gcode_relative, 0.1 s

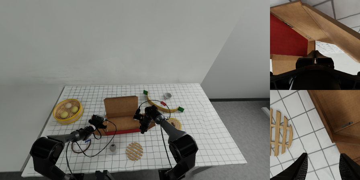R 283 -149 104, -1 15 -99, 92 -38 -7, 41. L 382 156 62, 75 -34 -57, 40 92 -1, 2. Camera -94 -61 910, 68 -4 -73, -4 -100 2

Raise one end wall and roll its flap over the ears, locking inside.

T1 G91 G1 X4.8 Y-19.0 Z3.2 A2.9 B1.1 C-8.5 S40.5
T2 G91 G1 X0.0 Y0.0 Z0.0 A0.0 B0.0 C0.0 S0.0
